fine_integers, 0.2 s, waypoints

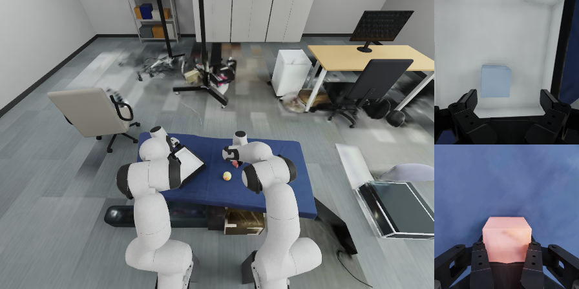R 655 -109 24, 0 0 -100, -76 -65 0, 39. L 572 331 122, -7 -18 -98, -61 -77 19, 85. Camera -94 12 1149, 64 2 -77, 3 -100 -1
65474,-10931,2394,28541,-13046,69,3939,57242,33132,12205,27852,-9665,-176,8495

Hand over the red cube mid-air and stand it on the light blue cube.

65384,-10951,6533,28618,-13202,-111,32,57150,30962,15243,26442,-8415,14,8459
